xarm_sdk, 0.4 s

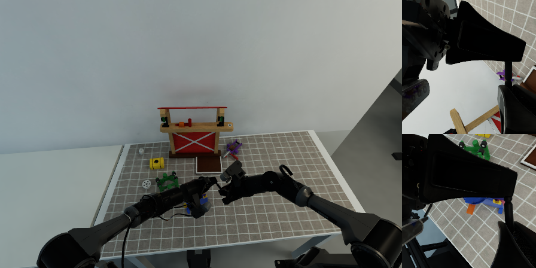R 244 -57 180, 31 58 -76, 69 -68 -24, 7. L 274 -21 200, 47 -81 -34, 12 44 -89, 7. Camera -101 43 889, 67 -4 -75, -6 -100 0
right.set_servo_cartesian([243.7, -57.3, 179.7, -162.4, -37.3, 34.4])
right.set_gripper_position(59)
left.set_servo_cartesian([274.0, -21.0, 200.0, -110.9, 18.1, -156.6])
left.set_gripper_position(58)

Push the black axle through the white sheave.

right.set_servo_cartesian([244.4, -56.2, 178.6, -162.5, -37.3, 34.5])
right.set_gripper_position(0)
left.set_servo_cartesian([274.9, -20.4, 199.5, -111.1, 18.1, -156.4])
left.set_gripper_position(161)
